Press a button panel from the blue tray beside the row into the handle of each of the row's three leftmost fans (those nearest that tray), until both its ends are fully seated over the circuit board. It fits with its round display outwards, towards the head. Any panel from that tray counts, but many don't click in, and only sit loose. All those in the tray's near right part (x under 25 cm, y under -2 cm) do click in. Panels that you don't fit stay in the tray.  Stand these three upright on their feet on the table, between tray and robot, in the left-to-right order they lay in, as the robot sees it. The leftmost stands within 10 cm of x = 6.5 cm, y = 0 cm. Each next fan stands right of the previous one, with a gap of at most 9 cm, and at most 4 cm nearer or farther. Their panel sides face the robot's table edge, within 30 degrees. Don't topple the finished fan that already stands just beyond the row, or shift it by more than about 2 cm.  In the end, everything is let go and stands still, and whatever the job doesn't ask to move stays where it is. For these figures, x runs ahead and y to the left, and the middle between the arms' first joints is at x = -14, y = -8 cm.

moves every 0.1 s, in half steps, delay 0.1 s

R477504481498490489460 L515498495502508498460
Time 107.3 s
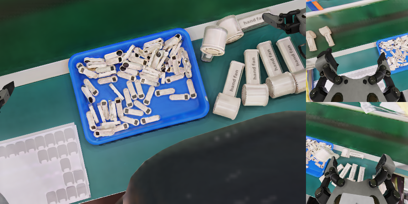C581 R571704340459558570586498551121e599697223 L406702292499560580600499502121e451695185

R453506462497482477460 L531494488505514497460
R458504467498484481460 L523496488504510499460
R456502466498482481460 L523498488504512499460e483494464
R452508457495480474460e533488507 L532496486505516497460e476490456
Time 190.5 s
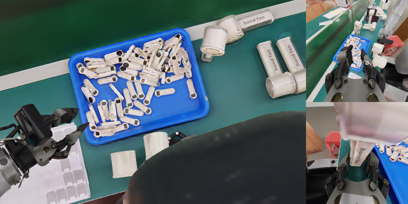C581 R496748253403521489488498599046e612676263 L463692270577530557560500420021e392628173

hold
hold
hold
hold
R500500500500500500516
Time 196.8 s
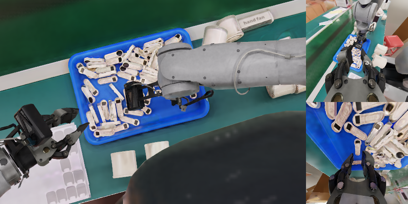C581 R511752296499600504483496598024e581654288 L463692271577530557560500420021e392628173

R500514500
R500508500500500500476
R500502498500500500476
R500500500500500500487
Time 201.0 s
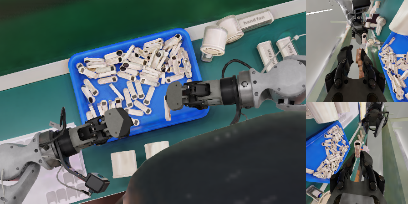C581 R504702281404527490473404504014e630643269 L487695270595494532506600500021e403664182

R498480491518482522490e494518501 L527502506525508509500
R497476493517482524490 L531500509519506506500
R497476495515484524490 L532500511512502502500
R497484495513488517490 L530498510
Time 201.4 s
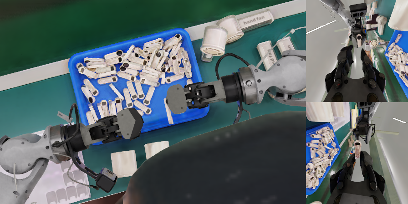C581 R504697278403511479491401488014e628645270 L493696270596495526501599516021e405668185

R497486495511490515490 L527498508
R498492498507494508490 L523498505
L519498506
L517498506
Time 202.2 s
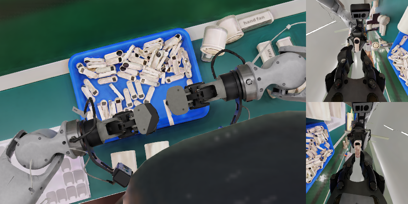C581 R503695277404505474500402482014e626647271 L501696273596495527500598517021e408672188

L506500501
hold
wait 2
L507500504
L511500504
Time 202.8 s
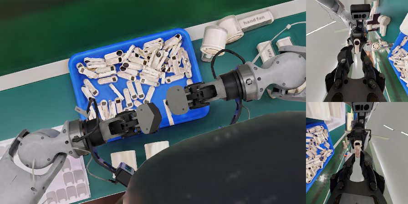C581 R503695278404505474500402482014e626647271 L502695273596495526501598517021e409672188

L512498502502500500500
L512498502
L514498503
L514498503
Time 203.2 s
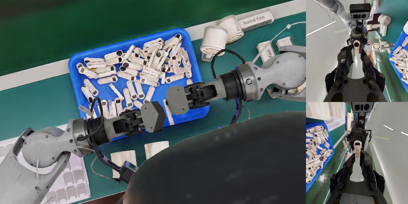C581 R503695278404505474500402482014e626647271 L504695274596495527500598518021e410673189

L508498502500500498479
L504498501500500498479
L502500500500500500486
L500500500500500500486
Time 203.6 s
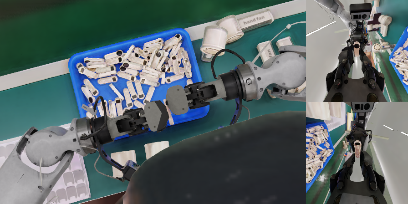C581 R503695278404505474500402482014e626647271 L506695274596494527501598518014e411674189

L500500500500500500486
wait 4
R500500500500500500532
R500500500500500500532
R500500500500500500525
R500500500500500500508
hold
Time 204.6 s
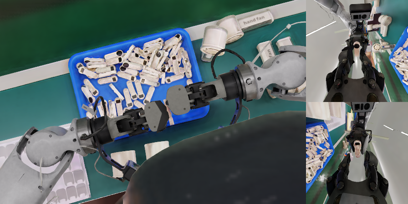C581 R503695278404505474500402482043e627647271 L506695274596494526501598518014e411674189

hold
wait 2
R529498508
R558498516
R569508531502504488500 L494498501485496495490
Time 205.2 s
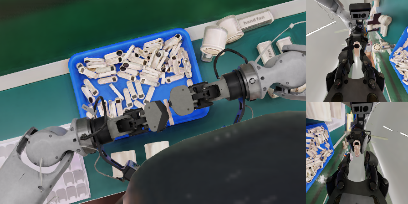C581 R507694278404505472500402482044e628646270 L506695274596494527501598518014e410674189

R566518538505506478500 L485496501471492490490
R561520541508508471500 L482498498468492489490
R561526541509508465500 L482500500465490491490
R537512526506504479500 L490500500479494494490
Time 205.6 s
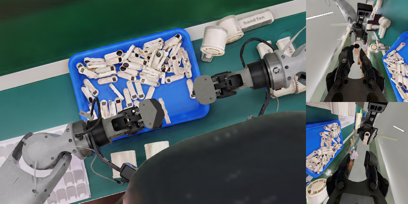C581 R520699285406523476482404478044e635640264 L503695275594494533507600498014e409672187

R535512528506504479500 L491498496481494494490
R549524531509504469500 L486500499469492491490
R535510528508504479500 L488500498479496494490
R533510527508504479500 L488498498481494494490
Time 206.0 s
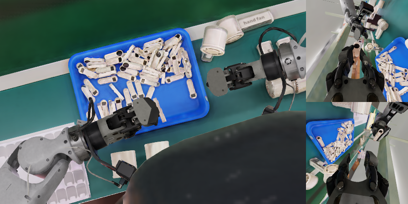C581 R528703290411542480464410475044e638637260 L501694275592496538513597481014e407670184

R546522532509504469500 L486498499471492490490
R535512526506504479500 L490500498481494494490
R533510525506504479500 L488500499479494494490
R548524533509506469500 L484498499470492490490
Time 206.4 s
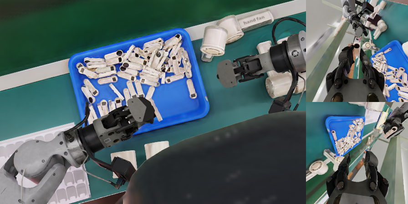C581 R536707295420558484448420472044e640635258 L498694275590497543519592467014e406668182

R533512527506504481500 L488500498481494494490
R532510525506504479500 L490500498480494496490
R550524535509506467500e501504496 L485500501469492491490
R532510525506502481500e501506496 L490498498481496494490
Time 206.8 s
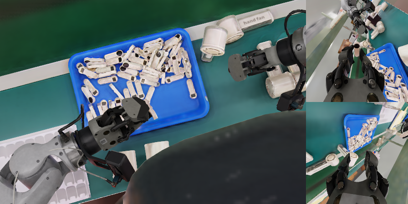C581 R545712301433574490431434470044e640634257 L496694275587501548526583451014e404666179

R532516521504504480500 L488500498481494494490
R551528529507506467500 L484498499470492490490
R532514523506502479500 L490498498479494494490
R530514525506502481500 L490498500481494494490
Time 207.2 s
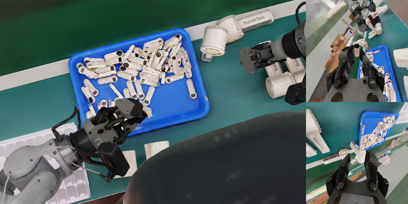C581 R553716307448585495420449469044e640634258 L493693276585505552533572439014e402663177

R548526533509504469500 L486500499471492492490
R532516523506504479500 L488500499481494494490
R530514523505504478500 L490498498481496494490
R549524531507504467500 L486500499469492491490
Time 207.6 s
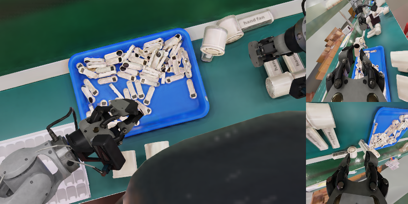C581 R561720312463593501411465469044e639634260 L491693276583509555540560430014e401660176

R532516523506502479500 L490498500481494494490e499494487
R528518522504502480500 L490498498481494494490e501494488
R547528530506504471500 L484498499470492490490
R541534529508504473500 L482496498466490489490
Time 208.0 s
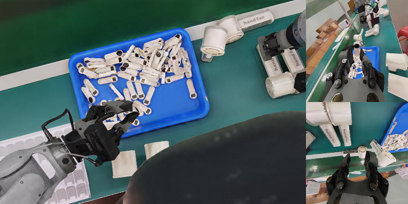C581 R570724318482598506406484471044e636634264 L488693276581515557547543423014e400658174

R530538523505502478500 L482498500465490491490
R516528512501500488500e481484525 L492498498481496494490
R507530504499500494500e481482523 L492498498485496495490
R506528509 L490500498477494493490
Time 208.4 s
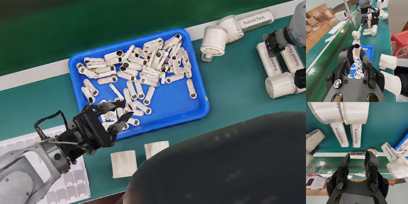C581 R575731321495599509404497472044e632633268 L485693276579521558553524419014e399655173

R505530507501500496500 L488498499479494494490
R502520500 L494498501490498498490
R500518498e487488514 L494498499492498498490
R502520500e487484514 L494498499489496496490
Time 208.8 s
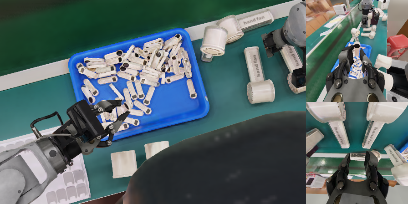C581 R575735322496599510404499472044e630633271 L484693276578526558557512418014e398652173

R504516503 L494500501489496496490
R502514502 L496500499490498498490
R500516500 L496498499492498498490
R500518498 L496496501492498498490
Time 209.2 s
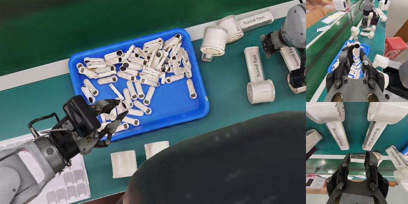C581 R575738323497599510404500472044e628631273 L483693276577528557559504419014e397651173

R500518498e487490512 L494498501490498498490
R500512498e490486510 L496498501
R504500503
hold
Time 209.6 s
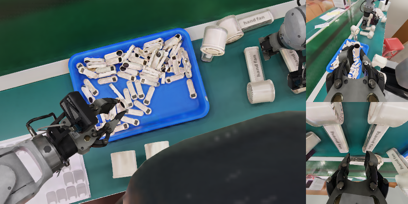C581 R575741323497599510404500472044e626631275 L482692276577530557560500420014e397650174

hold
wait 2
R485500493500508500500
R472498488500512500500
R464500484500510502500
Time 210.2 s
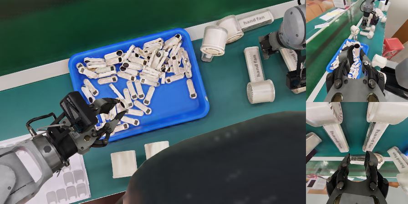C581 R574740323498599510403500476044e625631275 L482692276577530557560500420014e397650174

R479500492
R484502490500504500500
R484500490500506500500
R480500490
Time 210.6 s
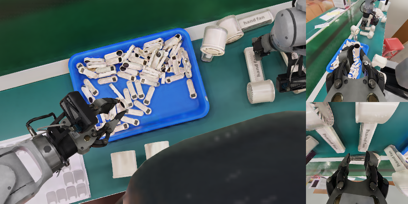C581 R570740321498599510402500481044e624632276 L482692276577530557560500420014e397650174

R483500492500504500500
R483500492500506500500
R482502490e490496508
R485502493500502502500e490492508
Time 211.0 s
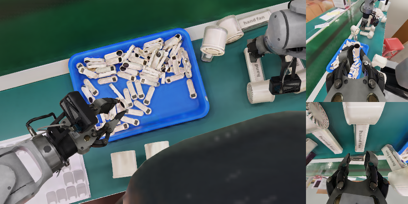C581 R567740320498599510401500485044e623632277 L482692276577530557560500420014e397650174

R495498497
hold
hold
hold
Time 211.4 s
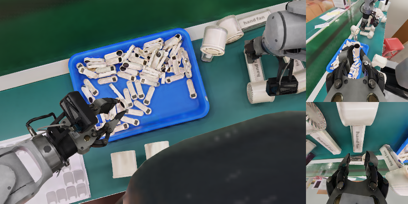C581 R566740319497599510401499486044e622631278 L482692276577530557560500420014e397650174

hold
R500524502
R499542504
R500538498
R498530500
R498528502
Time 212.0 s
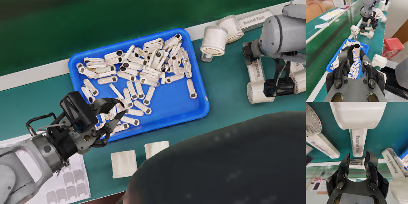C581 R566746320497599511401499485044e620634279 L482692276577530557560500420014e397650174

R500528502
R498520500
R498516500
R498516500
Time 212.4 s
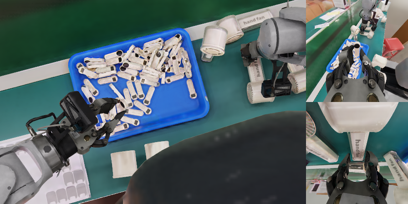C581 R566750320498599511401499485044e618636280 L482692276577530557560500420014e397650174

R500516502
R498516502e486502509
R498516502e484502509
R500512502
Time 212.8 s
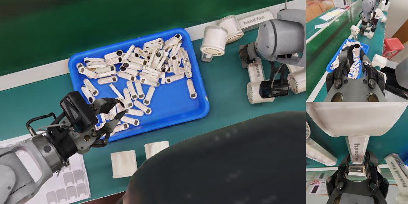C581 R566754320497599510401499486044e617637281 L482692276577530557560500420014e397650174

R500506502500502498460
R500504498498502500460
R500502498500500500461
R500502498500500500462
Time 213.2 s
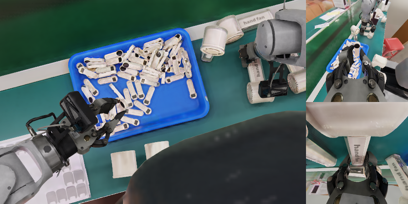C581 R566754321498599510401499486039e615637282 L482692276577530557560500420014e397650174

R500502498500500500462
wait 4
R499472496
R498442491
R494422501
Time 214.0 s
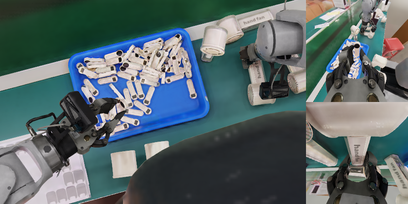C581 R566752319498600509401500486039e617636281 L482692276577530557560500420014e397650174

R497444505
R492448500501508504490
R490440490497516505490
R478446487495526513490
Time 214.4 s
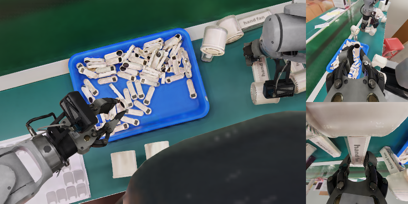C581 R565740317498600509400499490039e621631278 L482692276577530557560500420014e397650174

R474464486495534515490
R477476483495536515490e520502484
R476478479492536517490e518500483
R479476481493536515490
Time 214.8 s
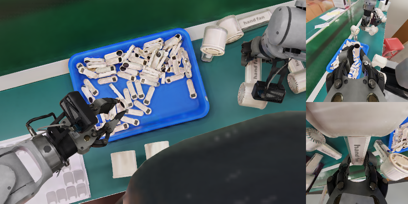C581 R560734313489599505402488515039e626631275 L482692276577530557560500420014e397650174

R477476483495536515490
R476478479493534515490
R478480477493534515490e518500483
R478478479493536515490e515494485
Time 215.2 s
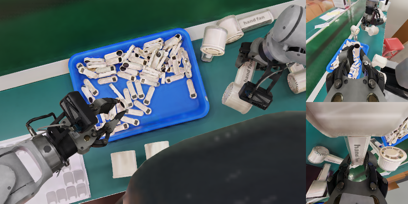C581 R555730309479598504411480541039e630633271 L482692276577530557560500420014e397650174

R479476481493536515490
R477476485493534515490
R477480481491534512490
R476480479491534512490
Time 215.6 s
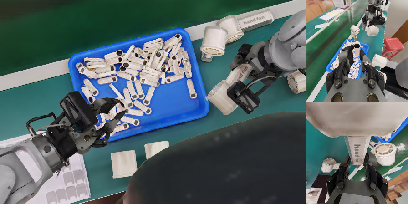C581 R551726304471595504428475565039e633633268 L482692276577530557560500420014e397650174

R474482478491534512490
R474482480489534512490
R474484480487532512490
R473484482485532511490
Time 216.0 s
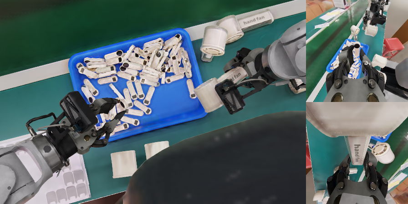C581 R545723300464593505450476583039e634634266 L482692276577530557560500420014e397650174

R473486482485532511490
R473486482485532511490
R474488480483532511490
R471488482482530508490
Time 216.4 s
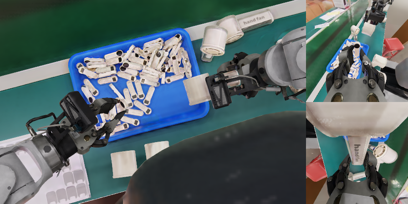C581 R540720295457590504474483595039e635634265 L482692276577530557560500420014e397650174

R469490481480528508490
R467490483480528510490 L506500499486490497490
R467492483480528508490 L514502501473482494490
R467492483478528508490 L523498497469482491490
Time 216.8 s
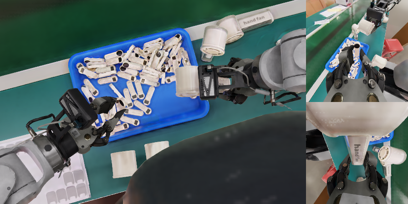C581 R534719292452588501497498600039e634635266 L482693276574534559564493424014e397650174

R465492480478528510490 L523496499469480491490
R466494485478528510490 L523496499469480491490
R465496482476526509490 L523494499469482491490
R464496484474524509490 L522494501469482491490
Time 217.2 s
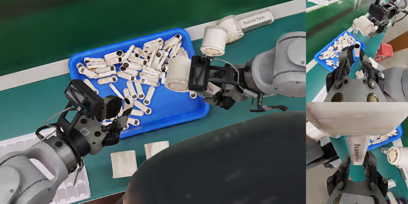C581 R527718288446584496518516597039e632636268 L485694276566545560574472439014e398653175

R464498486474524509490 L522492501469480491490
R464498488474526509490 L523494499469480491490
R464498486472526508490 L525494499471482492490
R464498486474526509490 L524494501471482492490e529550529
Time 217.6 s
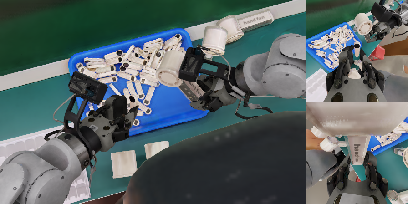C581 R520718284440579490535537586039e629639271 L488694276559556558581456460014e401660179

R464498486474526509490 L524492501469482491490e531550535
R462498484472526508490 L524492503471482490490
R464498486474526509490e492530500 L524494503473482492490
R464498486474526509490e492532498 L523504505477486493490
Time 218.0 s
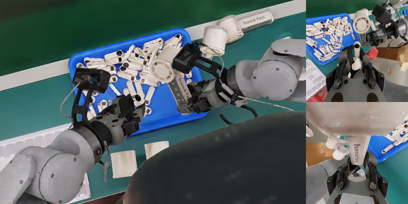C581 R513718281433573487548555568039e627642272 L492695276554566552582445484014e406669186

R462500484472526508490 L524506511485492495490
R469490483482516506490 L516510510492496498490
R477482485495506503490 L512508509
R480478488500502502490 L507510506
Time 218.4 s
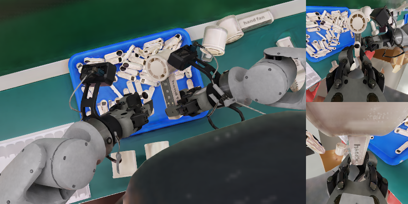C581 R507717278428568487554567551039e626647272 L495696278553570548581442494014e410673192

R484482488 L505506505
R487484493500500502490 L505504503e513512499
R487484495 L505504503e515514499
R487484495500500502490 L505506503
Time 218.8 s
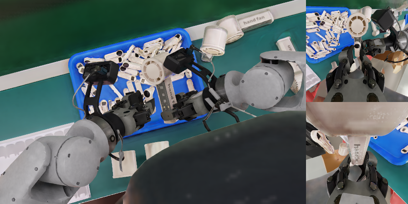C581 R505715275428568487555568550039e625647272 L496697279553570548582442494014e411675193

R487484495499500504490 L505506503
R486484497 L506504501
R492488498 L504502501
R494492499
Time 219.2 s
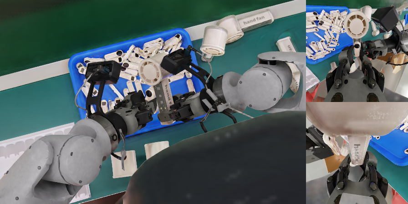C581 R503713274427567486554569549039e624647273 L497698279553570548581442494014e412676193

R497494504
R497494504
R497494504
R497494504
R498496502
hold
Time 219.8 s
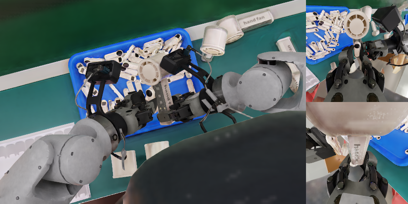C581 R503712274427567486554569549039e624647273 L497698279553570548581442494014e413676193

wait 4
L505508505
L510516510498498498490
L512516509
L509510504
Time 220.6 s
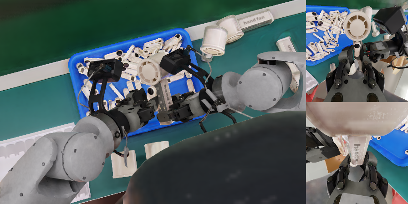C581 R502712274427567486554569549039e624647273 L498700281553570549581442495014e414677194

L507508504
L507508506
L507508506
L507508506e516514499
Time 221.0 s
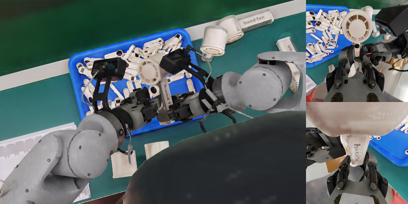C581 R502712274427567487554569549039e624647273 L500702282553570548581441496014e415678194

L505508505e517514497
L505508505
L504506503
R499498496 L502506500
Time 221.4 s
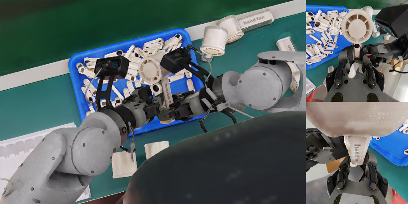C581 R503713275427567487554568549039e624647273 L501703283553569548581441495014e418680195

R497496495 L500504498
R497496495
R497496495
R497496495
R497498495
R497498495
R497498495
R497498495
R497498495
R497498495
R497498495
R499498496 L497500495500500500514
R499498496 L495496493500500500508
R498498498 L495498495498500500505
